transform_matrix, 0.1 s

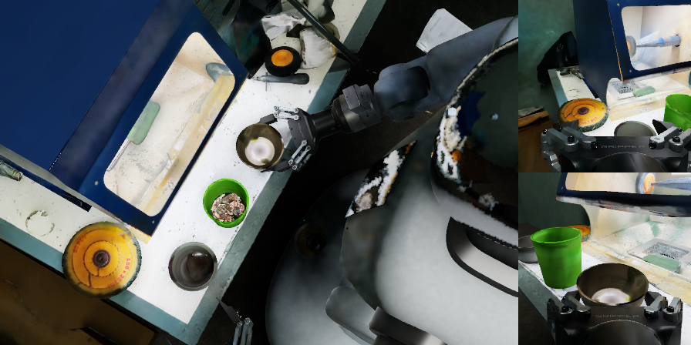R 315 -85 35, 65 66 -37, 71 -70 0, 86. L 253 246 151, 85 -36 -38, -39 -92 0, 103. Camera 150 200 1197, 12 -21 -97, -87 -49 0
right matrix: 0.265 0.715 0.647 0.315 0.265 -0.699 0.664 -0.085 0.927 -0.004 -0.375 0.035; gripper: 0.086
left matrix: 0.348 -0.388 0.853 0.253 -0.148 -0.921 -0.359 0.246 0.926 -0.001 -0.378 0.151; gripper: 0.103

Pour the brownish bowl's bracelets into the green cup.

right matrix: 0.269 0.683 0.679 0.315 0.255 -0.730 0.634 -0.086 0.929 0.003 -0.371 0.026; gripper: 0.046
left matrix: 0.348 -0.390 0.853 0.253 -0.149 -0.921 -0.360 0.246 0.926 -0.002 -0.378 0.151
